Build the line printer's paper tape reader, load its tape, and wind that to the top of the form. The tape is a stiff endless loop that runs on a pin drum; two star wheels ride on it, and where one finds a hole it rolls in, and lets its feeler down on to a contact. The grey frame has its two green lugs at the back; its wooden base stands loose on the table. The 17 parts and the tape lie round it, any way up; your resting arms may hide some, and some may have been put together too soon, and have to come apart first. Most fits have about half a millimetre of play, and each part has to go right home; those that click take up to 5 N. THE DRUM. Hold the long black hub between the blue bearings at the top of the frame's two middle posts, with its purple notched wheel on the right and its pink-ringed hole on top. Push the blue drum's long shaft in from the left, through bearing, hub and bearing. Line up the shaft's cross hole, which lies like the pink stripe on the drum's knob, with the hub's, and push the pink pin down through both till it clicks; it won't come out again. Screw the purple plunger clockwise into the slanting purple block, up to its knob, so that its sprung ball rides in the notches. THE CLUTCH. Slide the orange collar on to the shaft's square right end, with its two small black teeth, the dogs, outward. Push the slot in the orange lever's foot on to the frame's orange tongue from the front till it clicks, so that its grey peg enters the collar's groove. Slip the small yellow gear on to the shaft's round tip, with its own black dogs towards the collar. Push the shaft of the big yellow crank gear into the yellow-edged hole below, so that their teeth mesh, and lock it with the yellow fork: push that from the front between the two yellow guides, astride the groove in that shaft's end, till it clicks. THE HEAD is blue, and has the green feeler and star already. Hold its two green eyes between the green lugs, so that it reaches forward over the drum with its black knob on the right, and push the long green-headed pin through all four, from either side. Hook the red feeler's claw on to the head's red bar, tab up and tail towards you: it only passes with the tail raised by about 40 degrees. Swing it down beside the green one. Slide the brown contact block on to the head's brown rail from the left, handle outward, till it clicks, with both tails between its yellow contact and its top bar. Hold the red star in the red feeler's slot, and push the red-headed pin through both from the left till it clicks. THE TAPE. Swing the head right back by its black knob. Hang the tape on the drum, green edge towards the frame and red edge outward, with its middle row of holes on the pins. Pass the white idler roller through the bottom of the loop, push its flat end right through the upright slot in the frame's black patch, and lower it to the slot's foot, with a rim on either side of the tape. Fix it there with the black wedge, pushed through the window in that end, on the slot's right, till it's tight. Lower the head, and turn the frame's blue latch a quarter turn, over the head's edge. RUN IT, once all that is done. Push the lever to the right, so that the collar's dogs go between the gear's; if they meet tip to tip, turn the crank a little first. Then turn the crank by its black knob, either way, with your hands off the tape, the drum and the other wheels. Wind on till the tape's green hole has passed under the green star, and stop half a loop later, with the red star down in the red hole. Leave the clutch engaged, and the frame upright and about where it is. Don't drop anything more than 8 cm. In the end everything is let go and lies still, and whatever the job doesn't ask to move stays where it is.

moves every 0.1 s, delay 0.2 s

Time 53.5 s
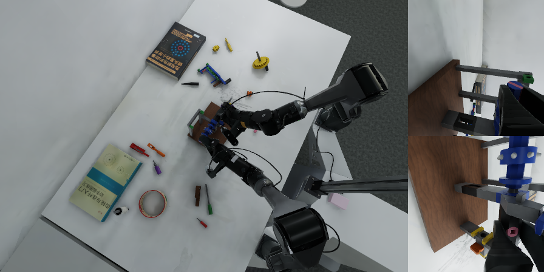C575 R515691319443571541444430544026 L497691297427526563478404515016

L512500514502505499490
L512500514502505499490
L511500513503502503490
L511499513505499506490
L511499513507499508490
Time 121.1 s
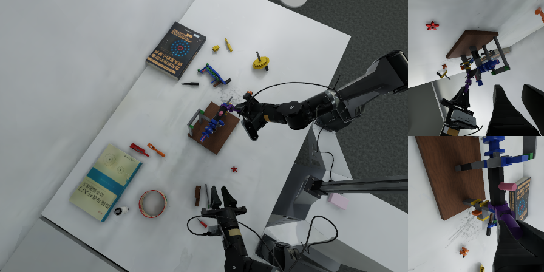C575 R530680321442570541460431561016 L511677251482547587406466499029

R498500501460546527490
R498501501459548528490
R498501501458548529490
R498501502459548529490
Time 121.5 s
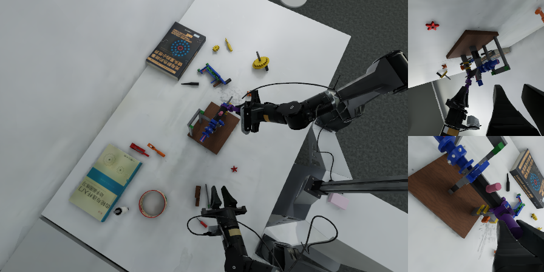C575 R530679321443572541509456589016 L511677251482547587406466499029

R498500502459548529490
R498501502459548528490
R498500502471535521490
R498500502482522514490
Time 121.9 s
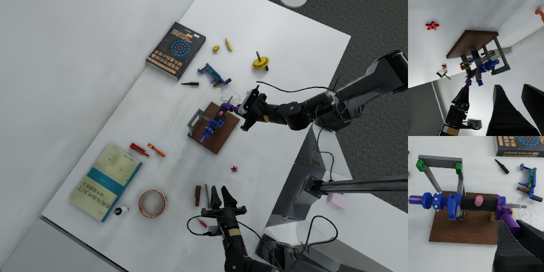C575 R530679321443572540568514572016 L511677251482547587406466499029

R498500502494509506490
R499500502499503503490
R499500502
R498500502
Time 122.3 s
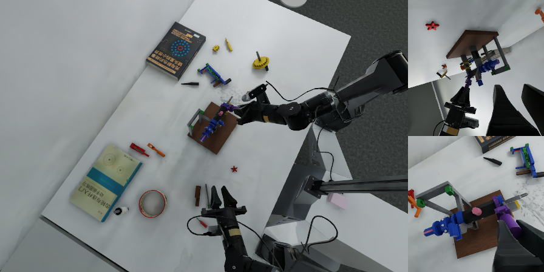C575 R530679321443572539576528559016 L511677251482547587406466499029

R498500502
R498500502
R499500502
R499500502
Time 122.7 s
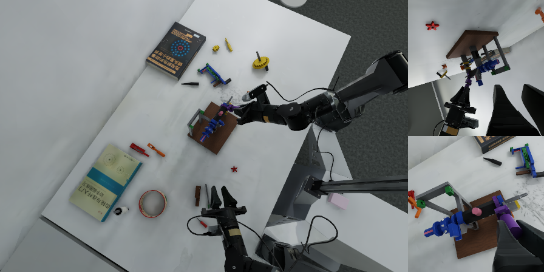C575 R530679321443572540576528559016 L511677251482547587406466499029

R498500502502499500514
R499500502501499500513
R499500502501499500510
hold
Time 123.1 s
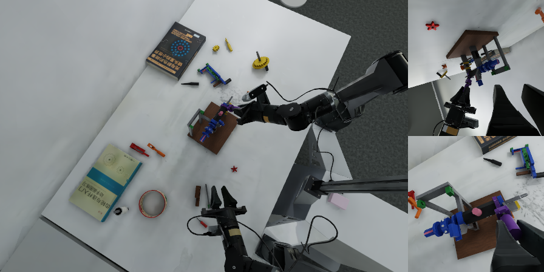C575 R529679322442571540575528560028 L511677251482547587406466499029

R501502499
R501502499
R502501499514484490500
R502501498527469482500
R502501498537457475500
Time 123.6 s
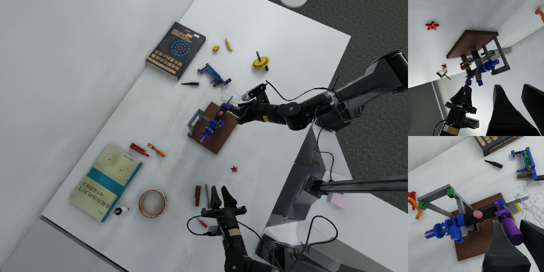C575 R529679322442570540573524564028 L511677251482547587406466499029

R502501498540454473500
R502501498541452472500
R502500499541453472500
R502500499540453472500
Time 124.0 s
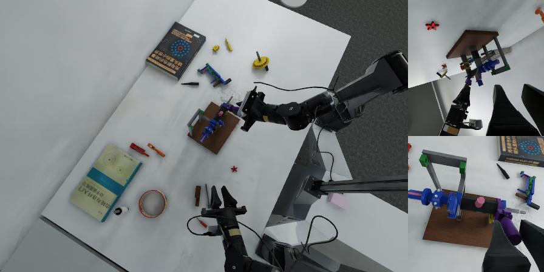C575 R529679321442570541532473591028 L511677251482547587406466499029

R501500499540453472500
R501499499540453472500
R501499500541453472500
R502500500541453472500
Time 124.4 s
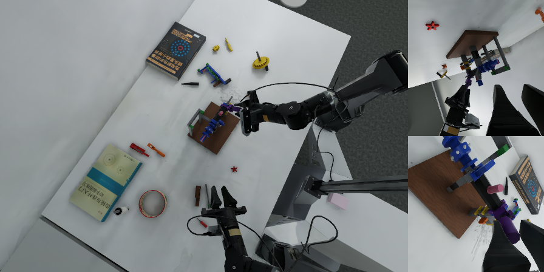C575 R529680321441570541470434569028 L511677251482547587406466499029

R502501500541453472500
R503501501541454471500
R503501501541454471500
R503501501541454471500
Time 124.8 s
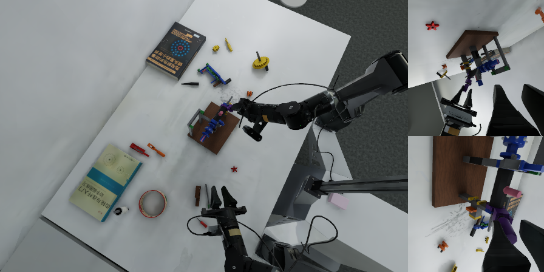C575 R529680321440569541424436496028 L511677251482547587406466499029

R503501500541454472500
R502501500528469481500
R502501500514484489500
R502500500504496496500
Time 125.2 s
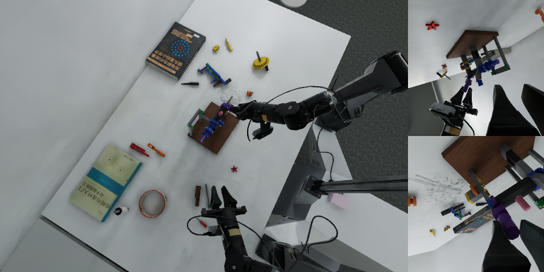C575 R530680322440569540425469441028 L511677251482547587406466499029

R502500500
R502500500
R502501500
R502501500
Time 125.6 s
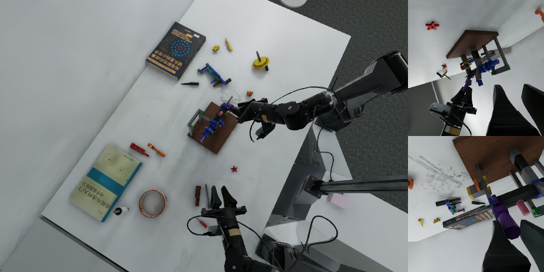C575 R530680322440569540426472438028 L511677251482547587406466499029

R502501500
hold
hold
hold
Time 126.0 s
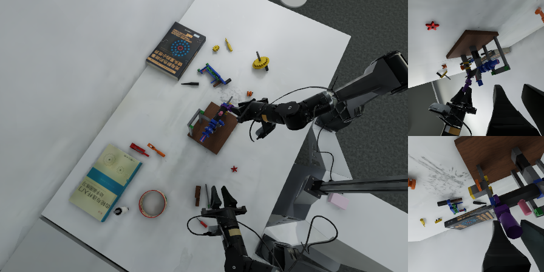C575 R530680322441570541426472439028 L511677251482547587406466499029

R500500500500500500478
R500500500500500500478
R500500500500500500489
R500500499500500500489
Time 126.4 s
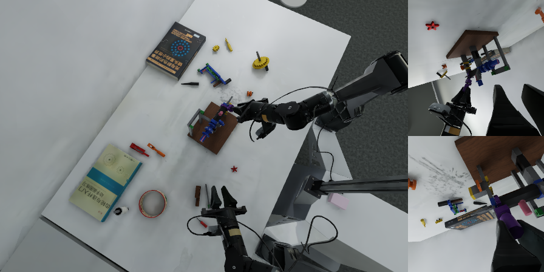C575 R530680322441570541425472439017 L511677251482547587406466499029

R500500500500500500489
hold
hold
hold
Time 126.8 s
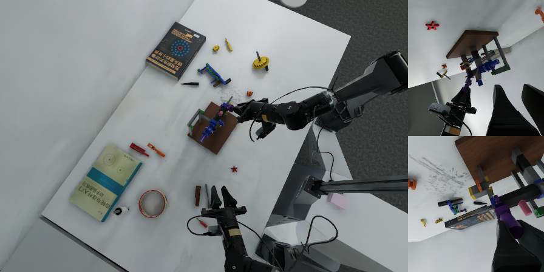C575 R530680322441570541425472439017 L511677251482547587406466499029

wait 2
R500500500493509505490
R500500499486517510490
R500500500474531518490
R499501500465540523490
R499501500460546527490
R499500500458548528490
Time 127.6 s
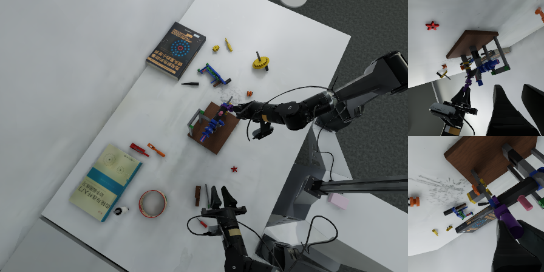C575 R530680322442570542419446478017 L511677251482547587406466499029

R498500499457548529490
R498500499457548529490
R498500499457548530490
R497499499457548530490
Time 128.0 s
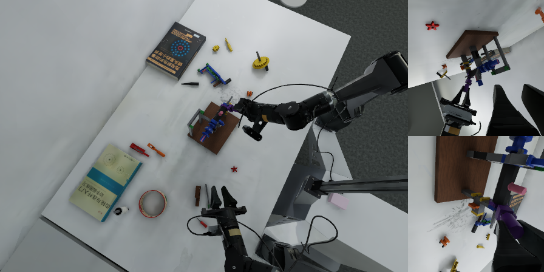C575 R530680322443570543441429539017 L511677251482547587406466499029

R497499499457548530490
R497499499458547530490
R497498500458547530490
R497498500459547531490
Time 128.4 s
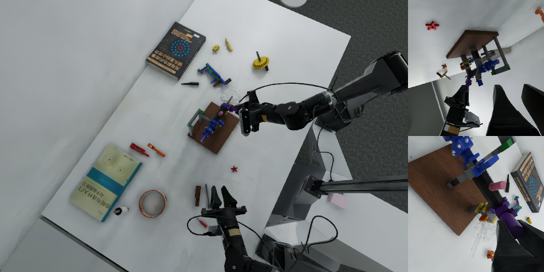C575 R530681321445572542507454588017 L511677251482547587406466499029

R497498501458548531490
R497498502458548531490
R497497502466539525490
R497497502473532520490
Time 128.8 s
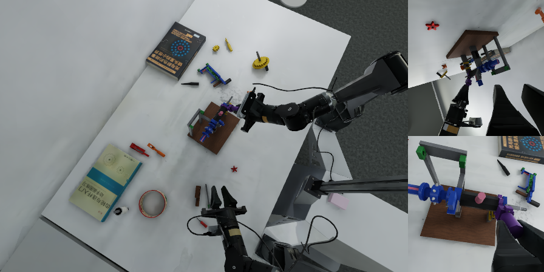C575 R529681321444572541557498582017 L511677251482547587406466499029

R498497502485518512490
R497496502493508507490
R497496502498502504490
R497497502
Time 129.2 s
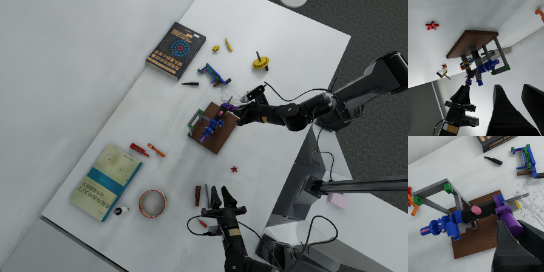C575 R529681321443572540576527560017 L511677251482547587406466499029

R498497502
R498497502
R498497503
R498497502
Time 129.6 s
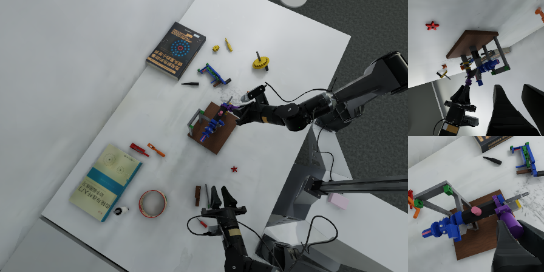C575 R529681321443572540576527559017 L511677251482547587406466499029

R499497502
R499497502
R499497502501500501514
R499497502501500500512
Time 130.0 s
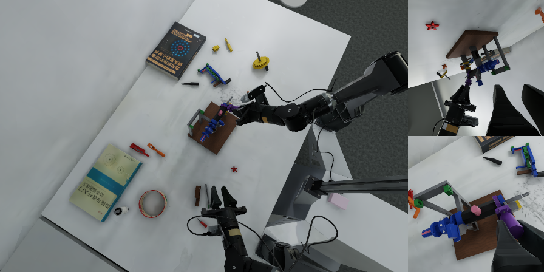C575 R529681322443571540575527560018 L511677251482547587406466499029

R499497502500500500509
R500499498
R501500497
R501501497
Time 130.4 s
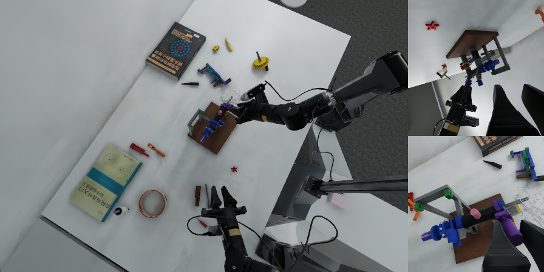C575 R528680323442570541575527560028 L511677251482547587406466499029

R501501497513484490500
R501501497526469482500
R501501498537457475500
R500501498540453473500
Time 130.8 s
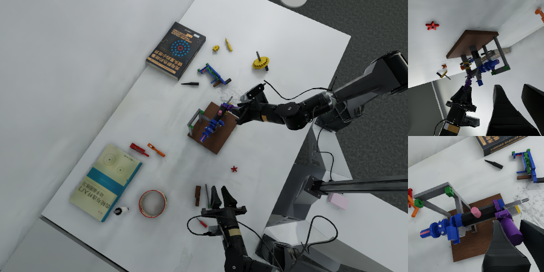C575 R528680323442571541568514572028 L511677251482547587406466499029

R500501498541452472500
R500501499541452472500
R500501499541452472500
R501501500541452472500
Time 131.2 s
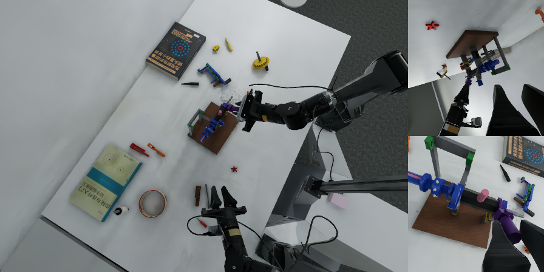C575 R528680322442570541518461591028 L511677251482547587406466499029

R501502500541452472500
R501502501542452472500
R501502501542452472500
R501502501542453472500
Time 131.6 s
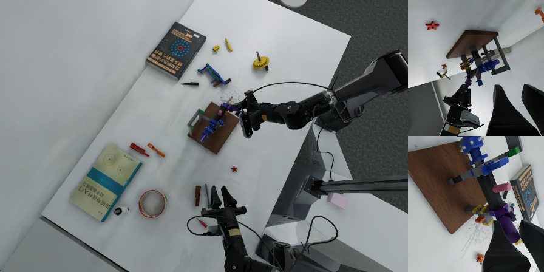C575 R529680321441570541456430557028 L511677251482547587406466499029

R501502501542453471500
R502503501542453471500
R502504501542453471500
R501504501543453471500
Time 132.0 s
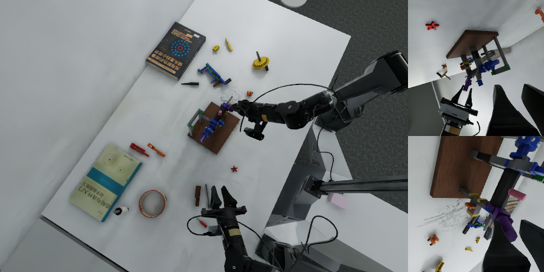C575 R529680321440569540421442481028 L511677251482547587406466499029

R500504501529468480500
R500504502516484488500
R501506501506495495500
R501506501502499497500
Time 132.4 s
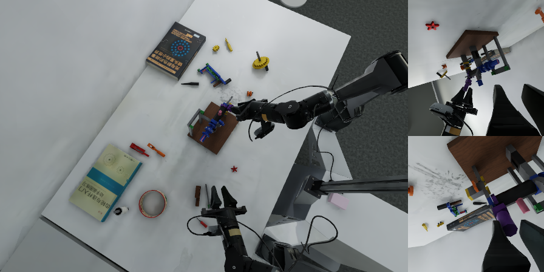C575 R529679322440569540426469441028 L511677251482547587406466499029

R501506501
R501506501
R501506501
R501505500
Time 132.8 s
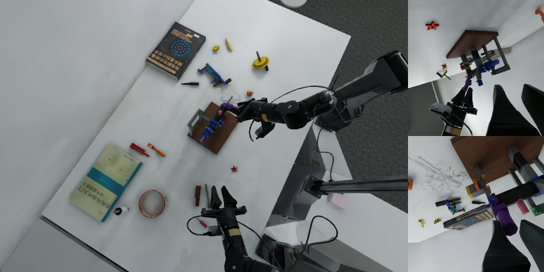C575 R529680322440569540426471439028 L511677251482547587406466499029

R501503500
R501502500
hold
hold
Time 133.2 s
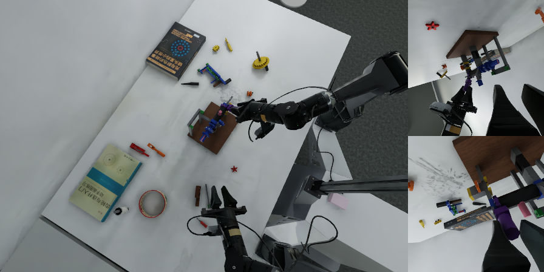C575 R529681322441570540426472439028 L511677251482547587406466499029

hold
R501500500500501500478
R500500500500501500478
R500500500500500500488
R500500500500500500490
